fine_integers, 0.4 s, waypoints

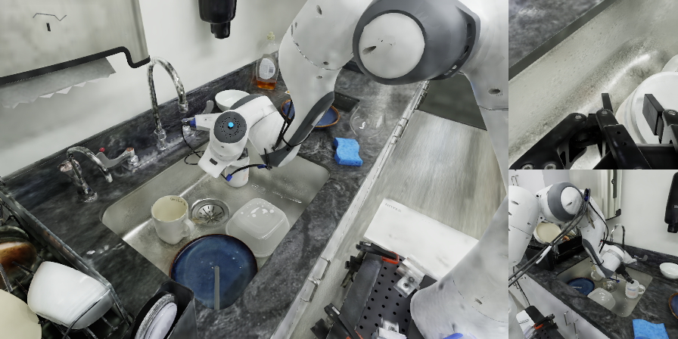R 688 -101 -54, 45 -46 -77, -68 -73 4, 35. Camera 214 446 531, 41 -64 -65, -81 -59 6
68826,-10118,-5370,25339,-9788,8904,3525

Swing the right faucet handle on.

67055,-12655,5429,26204,-15245,7554,3488
